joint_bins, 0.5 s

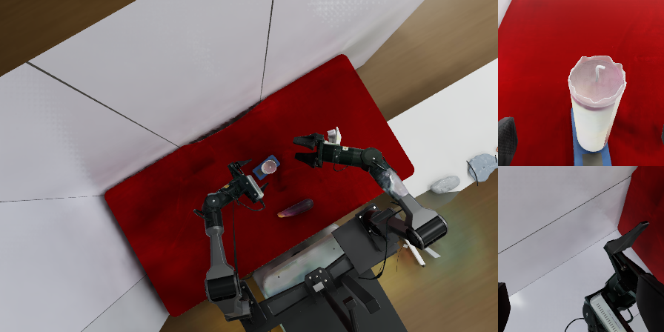R joints -1 80 -56 87 44 10, 386 -152 341, 64 71 -28, -49 9 -87, 83. L joints -18 116 -83 -66 55 106, 388 -1 199, 7 -83 -56, -100 -7 -3, 99. Camera 367 50 1423, 5 -3 -100, -52 -86 0

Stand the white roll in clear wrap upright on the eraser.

128 128 128 128 128 128 216 128 128 128 128 129 128 254
